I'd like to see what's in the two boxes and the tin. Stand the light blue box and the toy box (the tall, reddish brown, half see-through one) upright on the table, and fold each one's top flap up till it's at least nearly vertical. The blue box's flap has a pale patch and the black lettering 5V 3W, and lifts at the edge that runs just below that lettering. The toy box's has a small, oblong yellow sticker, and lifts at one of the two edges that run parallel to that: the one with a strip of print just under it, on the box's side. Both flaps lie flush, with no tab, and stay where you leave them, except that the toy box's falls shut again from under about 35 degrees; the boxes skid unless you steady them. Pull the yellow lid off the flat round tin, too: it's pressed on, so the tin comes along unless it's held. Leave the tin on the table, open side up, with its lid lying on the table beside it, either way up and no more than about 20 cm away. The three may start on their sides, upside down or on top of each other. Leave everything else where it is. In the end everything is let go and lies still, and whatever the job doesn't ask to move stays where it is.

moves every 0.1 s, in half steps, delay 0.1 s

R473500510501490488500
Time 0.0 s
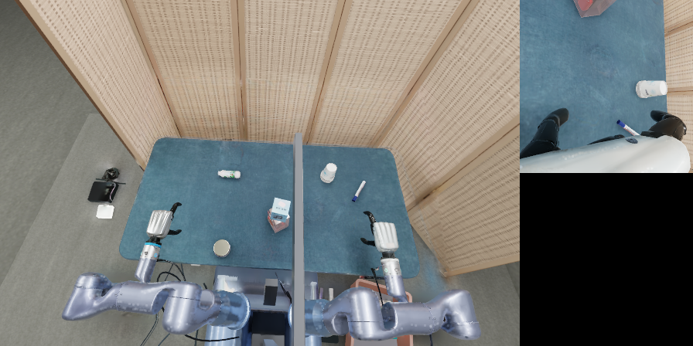C560 R603742332464575556503441581098e625681253 L416748342540580545503449586096e387679269

R443500520501482478500
R453500515501486488500
R455500515501484488500
R443502520501480478500
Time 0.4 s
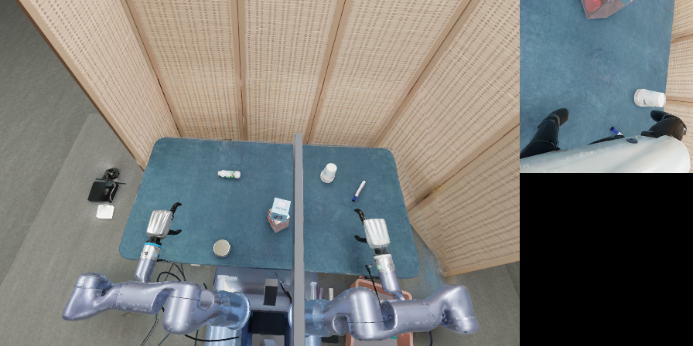C560 R595742335467578553489441580098e625681256 L416748342540580545503449586096e387679269

R453498515499486486500
R455498513499486486500
R443500520500480476500
R455500515501484486500
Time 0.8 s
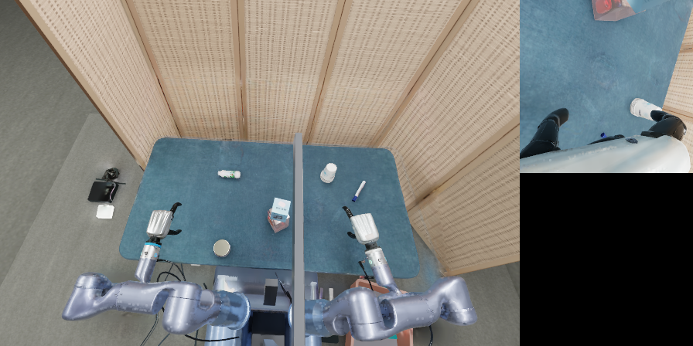C560 R585742339473582550471444577098e624680261 L416748342540580545503449586096e387679269

R455498515501486486500
R441500520501482478500
R453496515501484486500
R457498517501486486500
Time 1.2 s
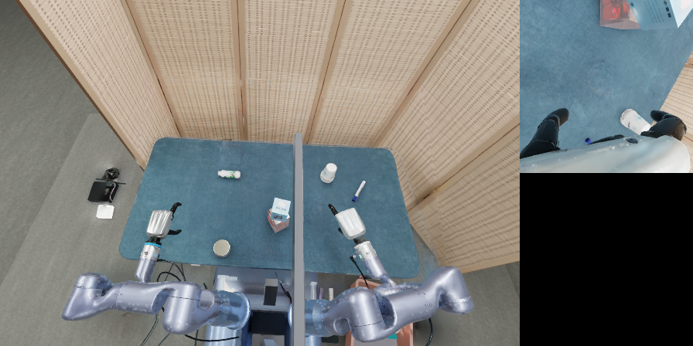C560 R575742342478585548455448573098e623678267 L416748342540580545503449586096e387679269

R443500522501482478500
R453496515501484486500
R455496515501484486500
R443500520500482476500
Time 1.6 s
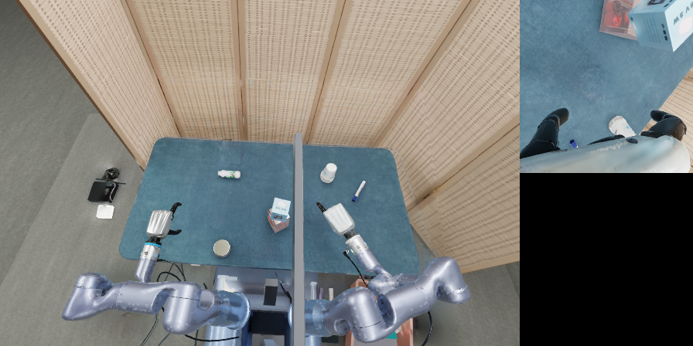C560 R566742345484587546442454567098e622676273 L416748342540580545503449586096e387679269

R453496515501486486500
R453496515501484486500
R443502522500480476500
R453496515501486486500
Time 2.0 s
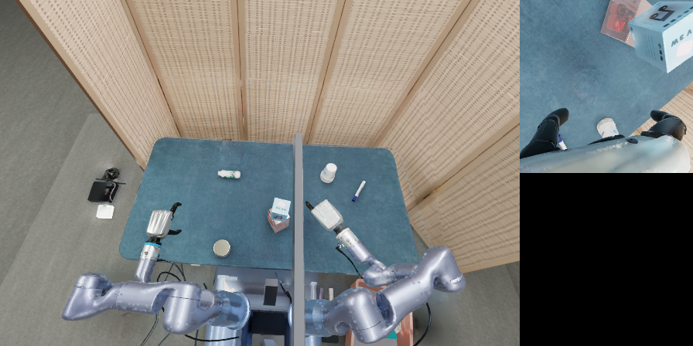C560 R556743349492589546428463559098e619673280 L416748342540580545503449586096e387679269

R453496513501486486500
R443502520501480478500
R453496513501484486500
R455496515501486484500
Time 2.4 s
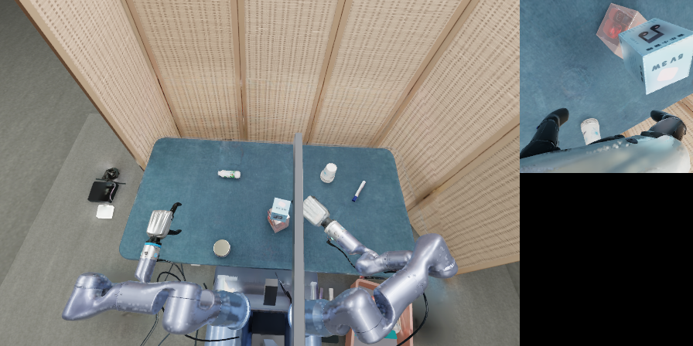C560 R546743352497589546418472550098e615670287 L416748342540580545503449586096e387679269

R441500520501482478500
R451494515501484486500
R459496513501486486500
R459500517501486482500
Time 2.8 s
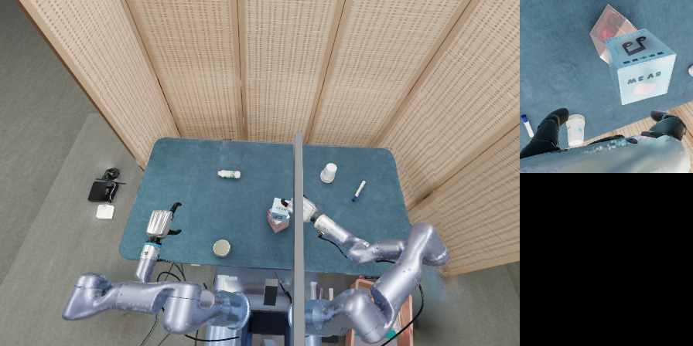C560 R536743355504589546410483540098e610666294 L416748342540580545503449586096e387679269

R453496515501484484500
R475498510501492492500
R481498509501494492500
R479500509499494492500
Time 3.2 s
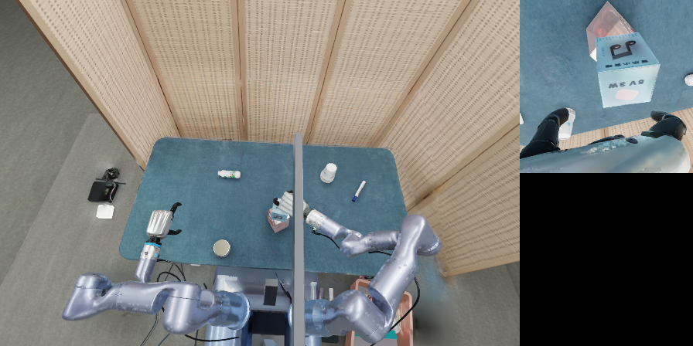C560 R530742358508588547406491533098e604663299 L416748342540580545503449586096e387679269

R476498508499492492500
R482498507501494492500
R484498507502494494500
R484500505500494496500
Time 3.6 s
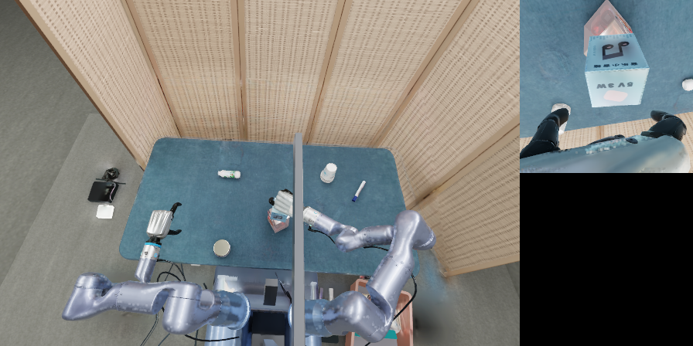C560 R526742359511587548404496529098e601661302 L416748342540580545503449586096e387679269

R486500505500496494500
R484498505502496494500
R488500503
R496502502
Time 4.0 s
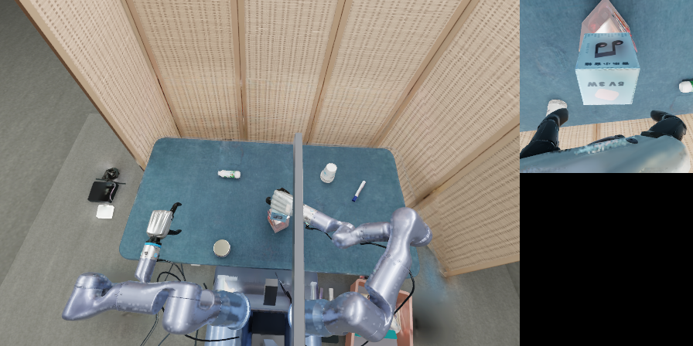C560 R523742360512586549403499526098e598659303 L416748342540580545503449586096e387679269

hold
hold
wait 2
R497516478
R494528462
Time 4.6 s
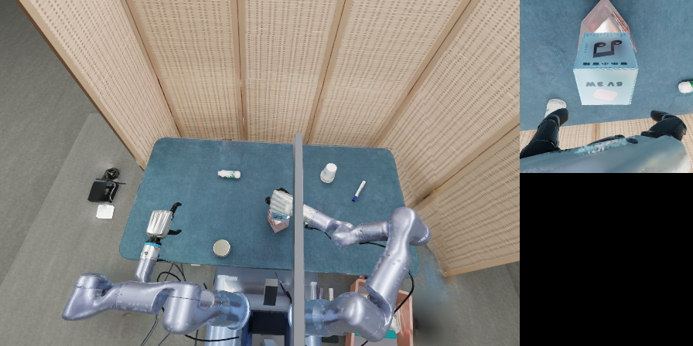C560 R522742360513586549403500526098e598660304 L416748342540580545503449586096e387679269

R491532456
R496518476
R499518490
R502522500
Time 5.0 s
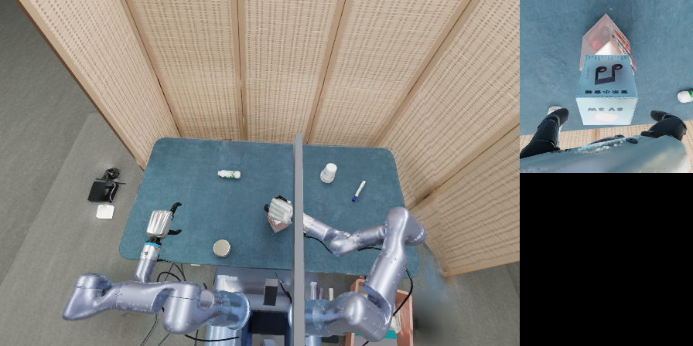C560 R521747354513586549403500525098e597664305 L416748342540580545503449586096e387679269

R502524500
R502518504
R504514506
R505514508
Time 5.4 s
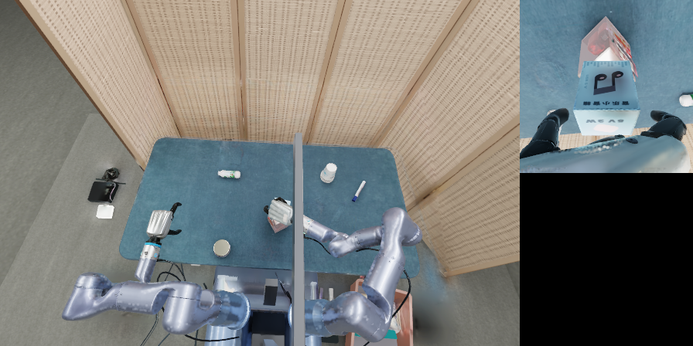C560 R521751355512586549403500525098e597668306 L416748342540580545503449586096e387679269

R504516506
R502516506
R502512504
R502506502498498500460
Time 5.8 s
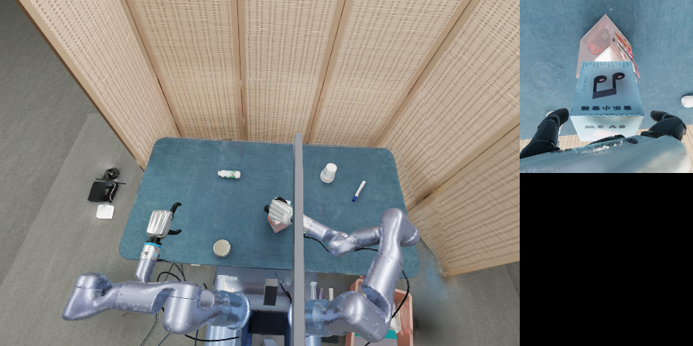C560 R521754356513586549403500526098e597670306 L416748342540580545503449586096e387679269

R502502500498498500460
R504498504502500498481
R502498502502500500489
R502498502500500500490
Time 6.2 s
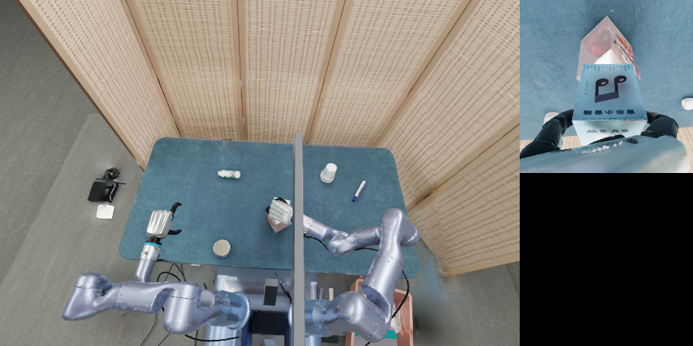C560 R522754356512587548403500525068e597670306 L416748342540580545503449586096e387679269

R500498502500500500490
hold
hold
hold
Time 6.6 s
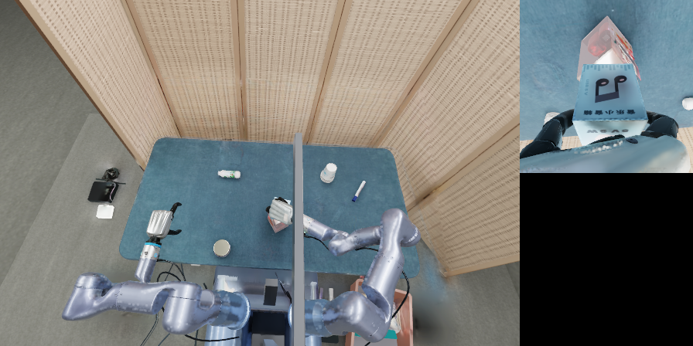C560 R522754356512587548403500525068e597669306 L416748342540580545503449586096e387679269

hold
R502482500500504500490
R506464500498506500490
R514450501494516502490
R524450502490524501490
R530458500488530499490
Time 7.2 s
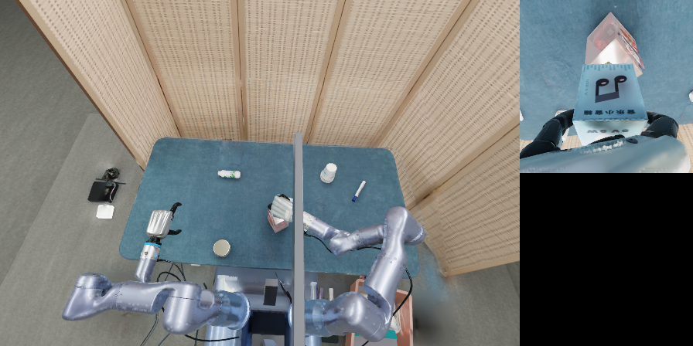C560 R525748356517588544406502533068e596662305 L416748342540580545503449586096e387679269

R532466500490532499490
R534478498490532499490
R534488498488534497490
R534492500488534495490
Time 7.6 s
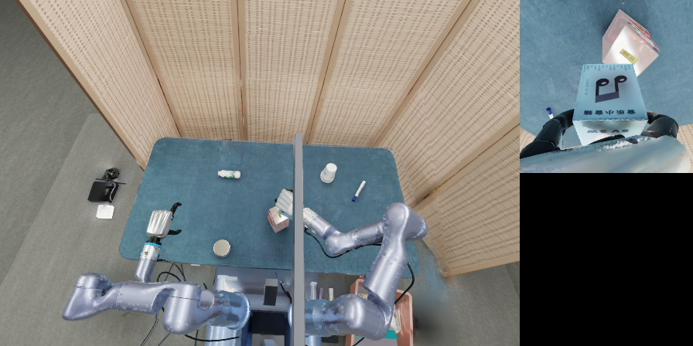C560 R532742356527591531416506554068e591652305 L416748342540580545503449586096e387679269

R534492500492532495490
R536492500494532494490
R536494500492534495490
R536496502493534492490
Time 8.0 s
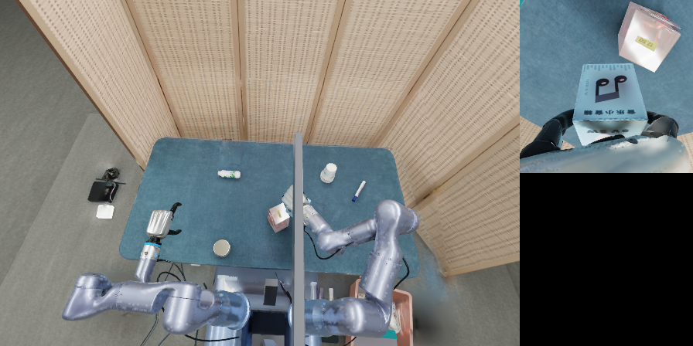C560 R540741356536592515433514573068e582646306 L416748342540580545503449586096e387679269

R534494504495534492490
R534496500495534492490
R534496500497532492490
R534498502499532492490
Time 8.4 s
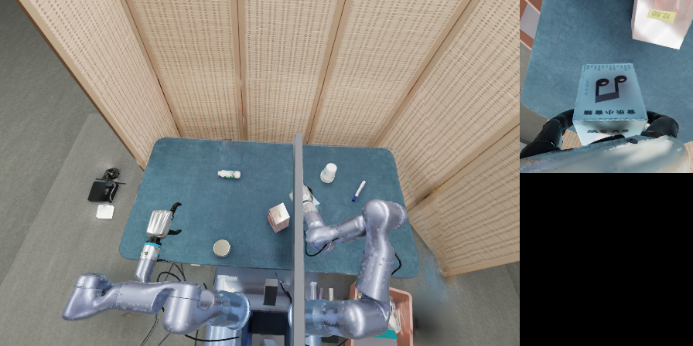C560 R548741356543590501454521586068e573642307 L416748342540580545503449586096e387679269

R536500500501534492490
R536500500503534492490
R536502498503534492490
R536502498503536492490
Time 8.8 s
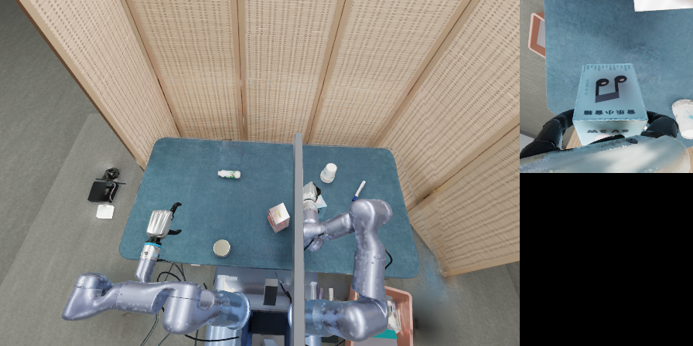C560 R556741356547588490478522595068e565643309 L416748342540580545503449586096e387679269

R536502498505536492490
R536504500507534491490
R536508498507534491490
R538524496510534493490
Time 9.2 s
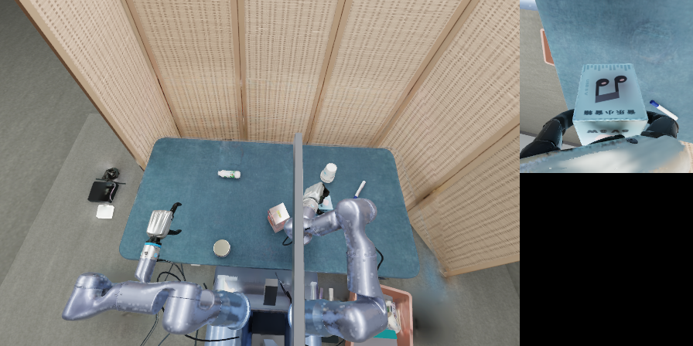C560 R563742355548585481504519598068e559649312 L416748342540580545503449586096e387679269

R538538496510532493490
R538556494508528493490
R534564494508526495490
R528558494506520496490
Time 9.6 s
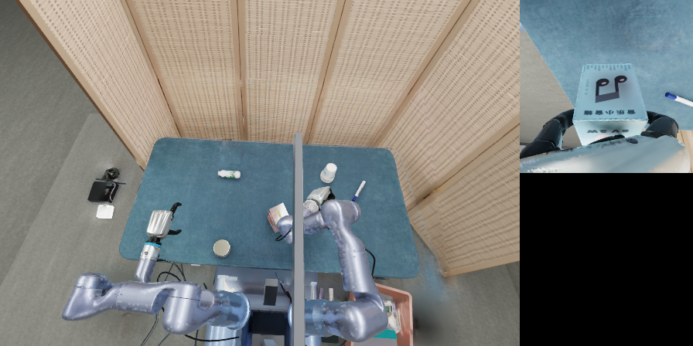C560 R569750355546586477526512596068e553660315 L416748342540580545503449586096e387679269

R528558494508520495490
R530566496508522495490
R528560494506520496490
R524556494506518496490
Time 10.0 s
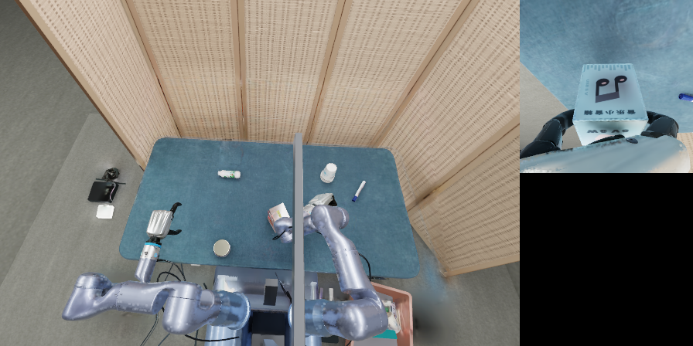C560 R574763354544586475539507592068e550674316 L416748342540580545503449586096e387679269

R524554496506518496490
R520550495506514498490
R516540495504512500490
R510522497502506498490
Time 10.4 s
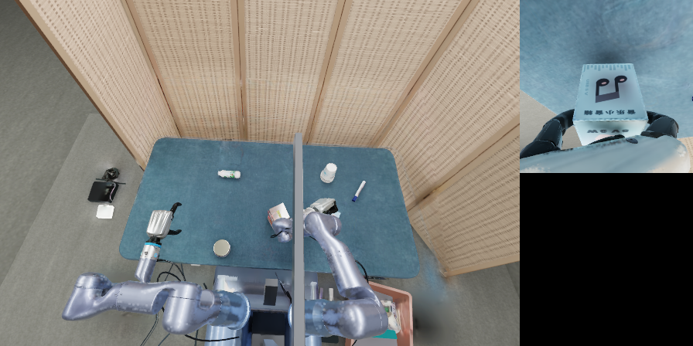C560 R577773353543586473550502587068e549686315 L416748342540580545503449586096e387679269

R508516499
R508520497502504498490
R508520497
R508518497
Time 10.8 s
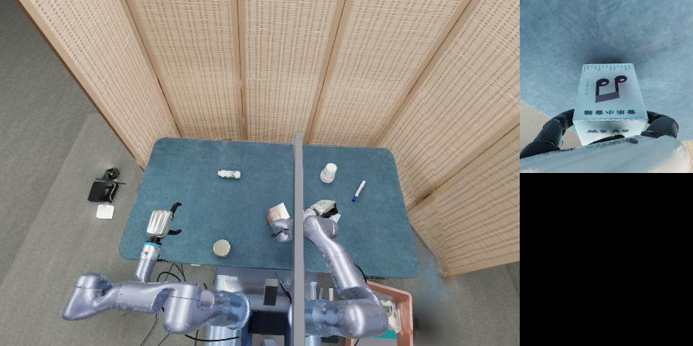C560 R578777353542587473552501585068e548691314 L416748342540580545503449586096e387679269

R508514499500502500490
R506514500
R506516500502504498490
R506514498
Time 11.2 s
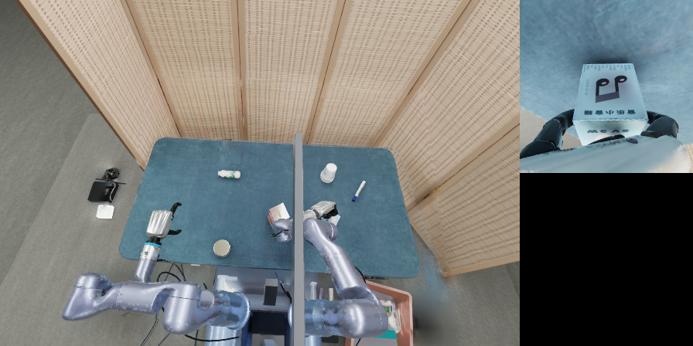C560 R579780353541587473554501584068e548694313 L416748342540580545503449586096e387679269

R504508498
R504502500
hold
hold
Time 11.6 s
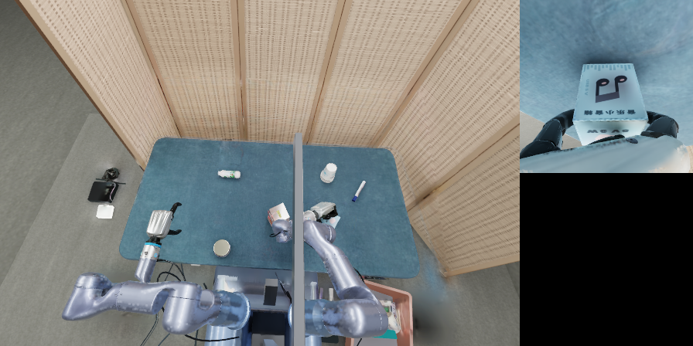C560 R579781353542587473555500584068e547696312 L416748342540580545503449586096e387679269

hold
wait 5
R500504500
R500510500
R500512500
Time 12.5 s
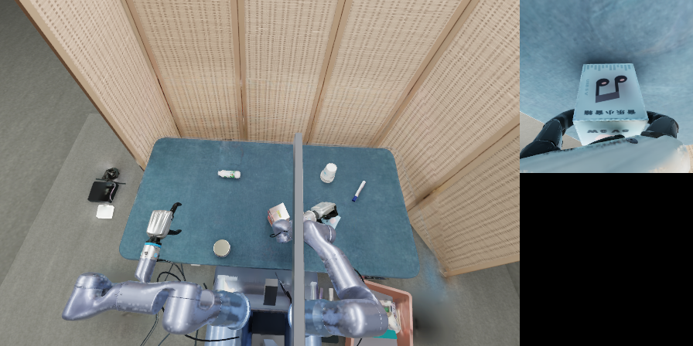C560 R579782353542587473555500584068e547697312 L416748342540580545503449586096e387679269

R500510500
R500508500
R500500500
hold
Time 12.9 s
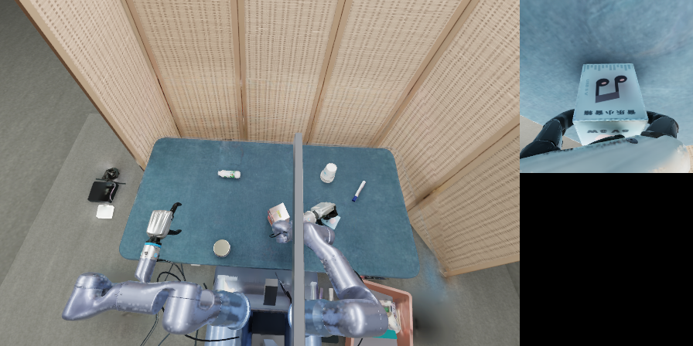C560 R580783353543586473554499584068e546699311 L416748342540580545503449586096e387679269

hold
hold
R500502500502500500535
R500502500502500500535
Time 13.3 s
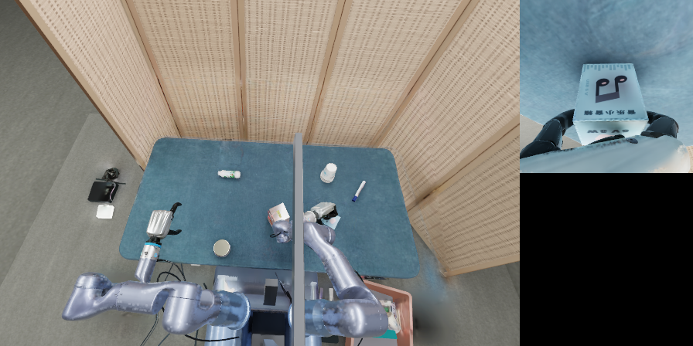C560 R580783353542587473554500584071e547698311 L416748342540580545503449586096e387679269

R500500500500500498518
R500500500500500500505
hold
hold
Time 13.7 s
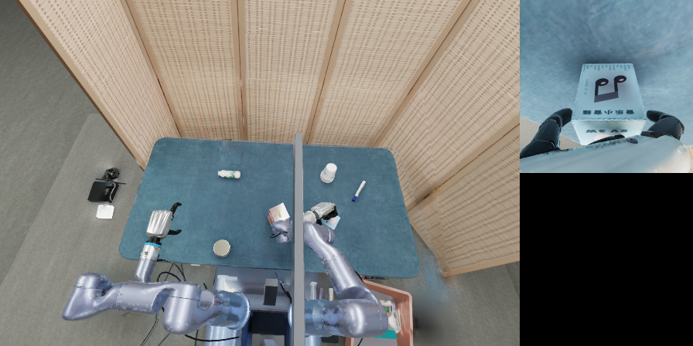C560 R580783353542587473554499584089e547699311 L416748342540580545503449586096e387679269

hold
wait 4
R494486504 L521518489493504509500
R487472509 L545534479487508515500
R483466511 L555538476483510515500
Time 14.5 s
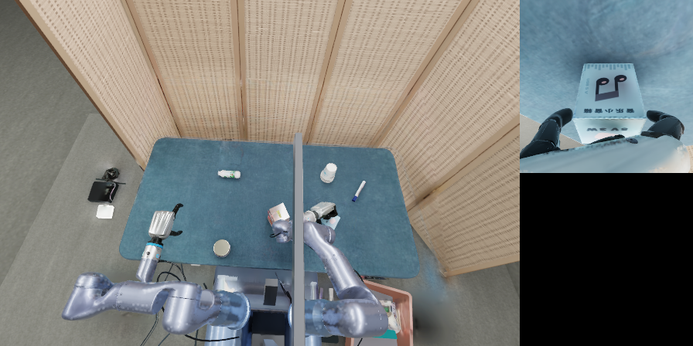C560 R579781354542587473554499584090e547697312 L419751341537583542507452588096e387679269

R483468509 L553538477483510515500
R483468509 L552542475483508515500
R483466511 L550540475483508515500
R490480507 L554540474483508513500
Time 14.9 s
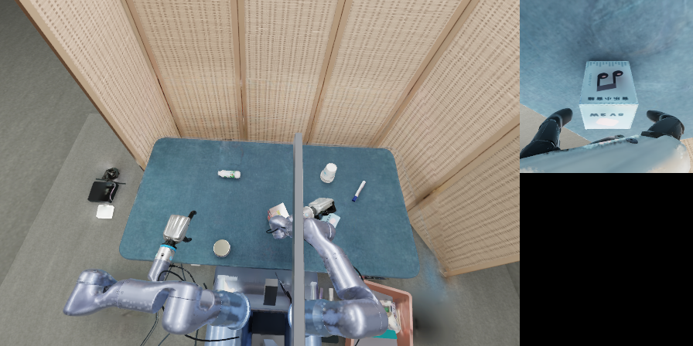C560 R576775356542587473554499584090e546693313 L429759336527591530518464592096e387680272

R496494502 L554542474483510515500
L554540474483510513500
L554540474483508515500
L554540472483508515500
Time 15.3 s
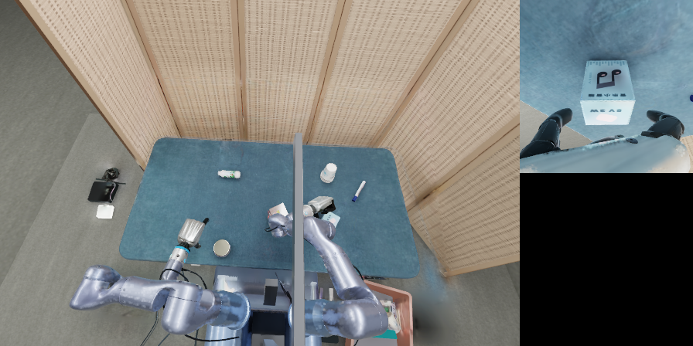C560 R575773356542587474554499584090e545691313 L439767331516597518529478593096e388684275

L554538474483508511500
L533524484488504507500
L529518488492502505500
L525518490492504507500
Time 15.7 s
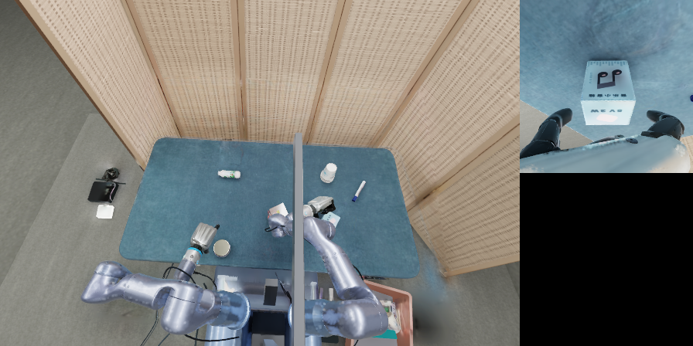C560 R575773356542587474554499584090e545691313 L448773327508599508535490593096e390691279

L529516490492504505500
L522514493494502504500
L520510493496502502500
L514508495496502502500
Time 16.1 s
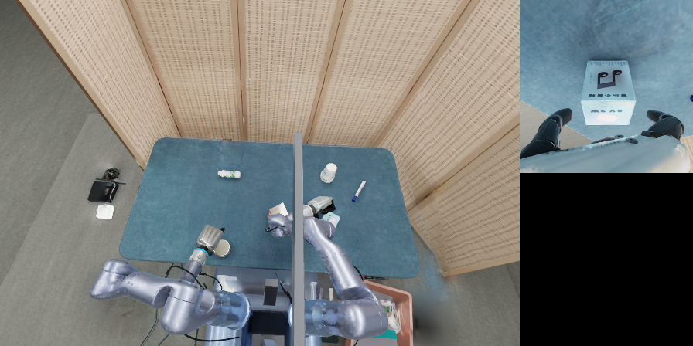C560 R575773356542587474554499584090e545691313 L452776325504600503537495593096e392695281

L514508495496502502500
L512508497496500504500
L514506497496500504500
L512504497
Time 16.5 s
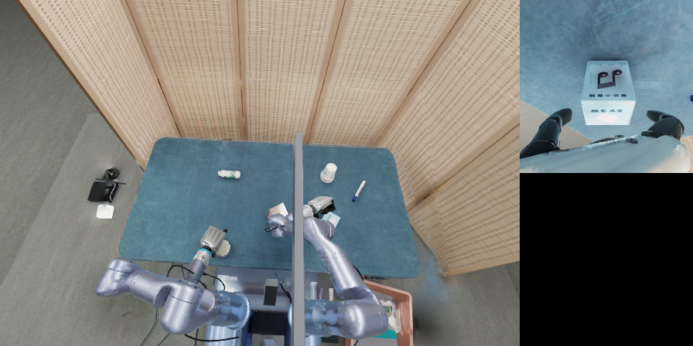C560 R575773356542587474554499584090e545691313 L454778324500600501539499592096e394698283

L508502497
hold
hold
hold
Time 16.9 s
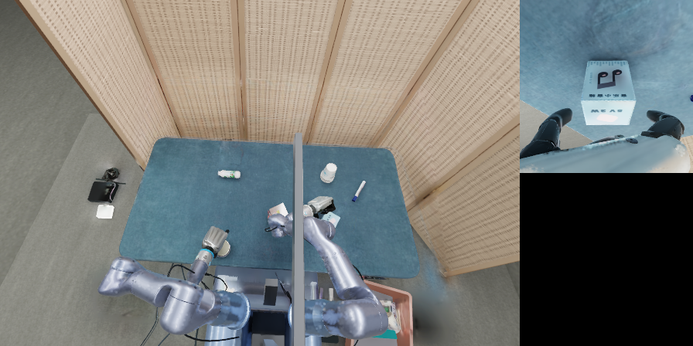C560 R575773356542587474554499584090e545691313 L456779323500600500539500592096e395700283

hold
L498524500
L496544500
L498544496
L502534498
L504528498
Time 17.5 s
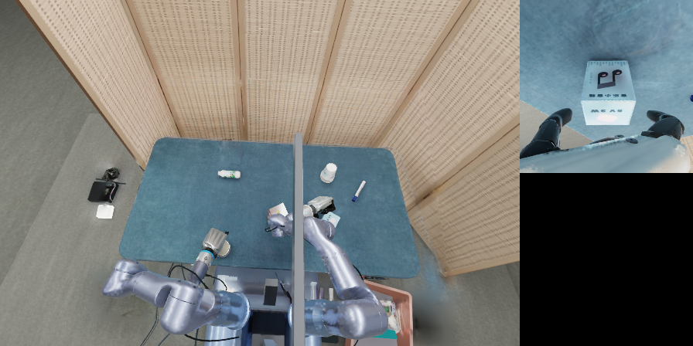C560 R575773356542587474554499584090e545691313 L455786324500600500538500592096e396703283

L504522498
L504516498
L502514498
L502514498
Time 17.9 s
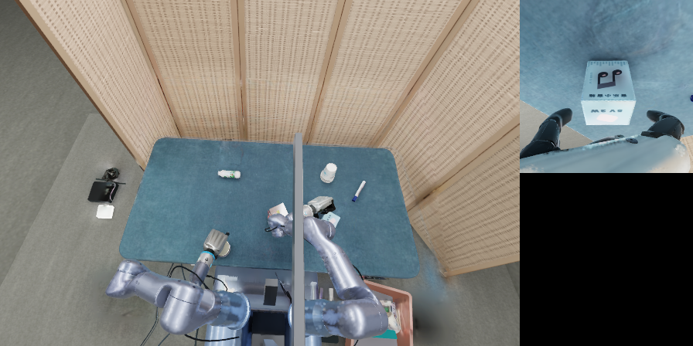C560 R575773356542587474554499584090e545691313 L455790324500600500538500592096e397706282

L502514498
L502516498
L502514498
L502508498498502500460
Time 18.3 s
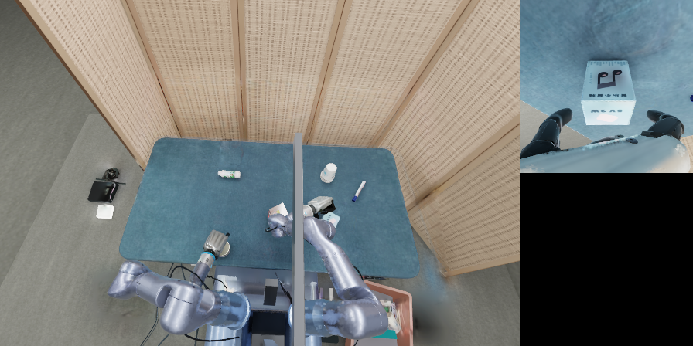C560 R575773356542587474554499584090e545691313 L455793324500600500538500592096e398707282

L502502498500502500460
L500502498500502500484
L500500500500500500486
L500500500500500500486
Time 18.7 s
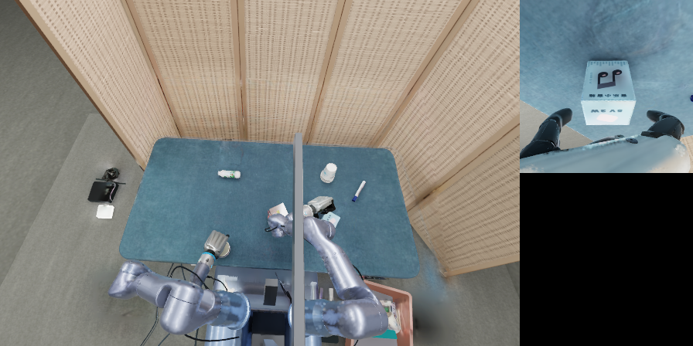C560 R575773356542587474554499584090e545691313 L455793323500600500539500592073e398707282

L500500500500500500486
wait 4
L502482502498500496490
L504464504498500494490
L509464513497498484490
L515472519492496476490
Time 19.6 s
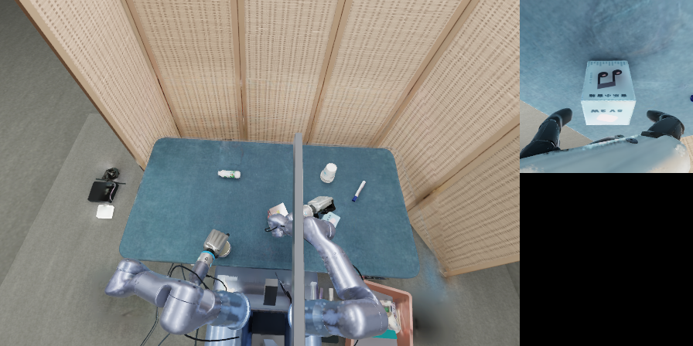C560 R575773356542587474554499584090e545691313 L456789324505600498538500592073e397703283

L518476525492498472490
L522480525490498469490
L518482525490498471490
L522480527492500470490
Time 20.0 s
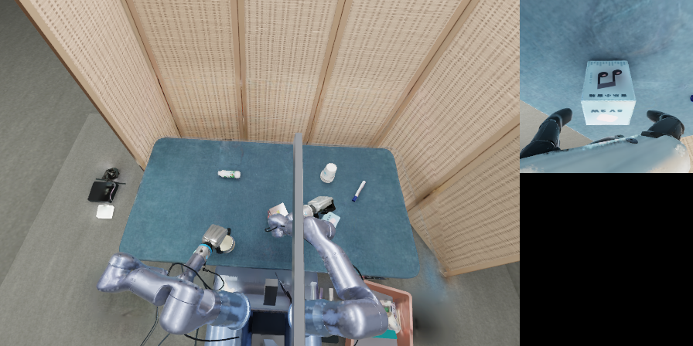C560 R575773356542587474554499584090e545691313 L460785328528596491534499594073e394696286

L522482527492500470490
L522482525492500470490
R482492503505496512500 L522482525492498468490
R462484504510490525500 L522482525492498470490
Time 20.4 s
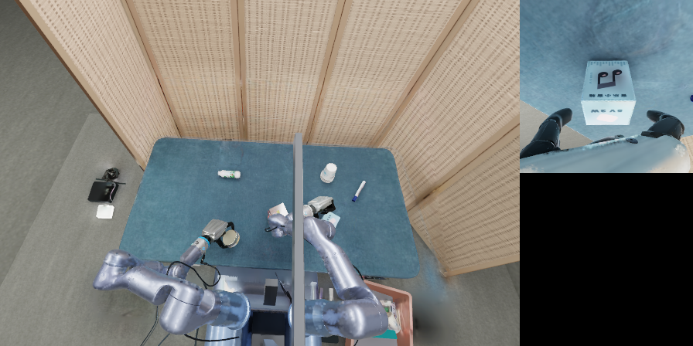C560 R574773356541588474554500584090e546690314 L465781333551585485531498595073e393692287

R456476509510486529500 L522484523490500473490
R456476507508486532500 L524482523490500471490
R456480507510486531500 L522482525490498471490
R456480507510486531500 L526484522490498471490
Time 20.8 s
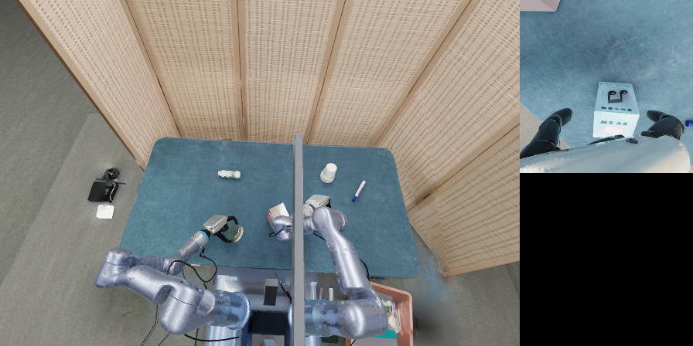C560 R565769358523596485546503589090e553679317 L470777338570568480527500596073e394692288

R456482505508486532500 L528484522490498473490
R458480505510488531500 L528482522488498471490
R458482503510488531500 L528482524488498471490
R458482503510486531500 L528484522488498473490
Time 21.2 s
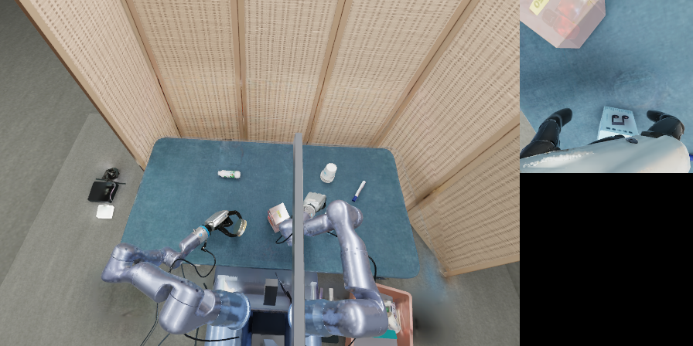C560 R555765359501600494537505593090e562671317 L474773343585548477523504597073e397694292

R456482505510486531500 L529482520486498473490
R458482505510488531500 L527482520486498473490
R458482505510488531500 L527482520484498473490
R458482503510486529500 L529484520482498473490
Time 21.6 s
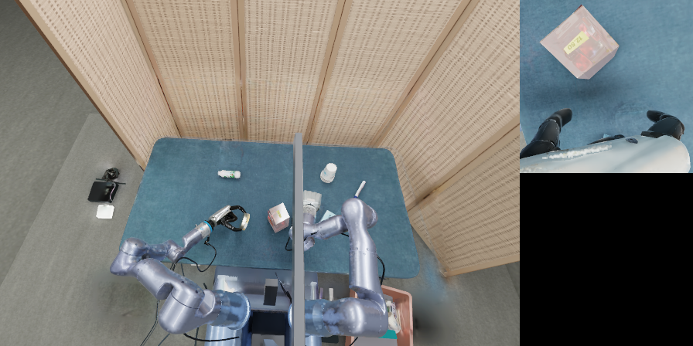C560 R546761361478597501527505596090e571668316 L479769348594525476521511597073e401697297

R458482503510486529500 L529484520482498473490
R458482503508488532500 L529482520482498473490
R458484505508488532500 L529482520482498473490
R458484505510488531500 L531482520480498475490
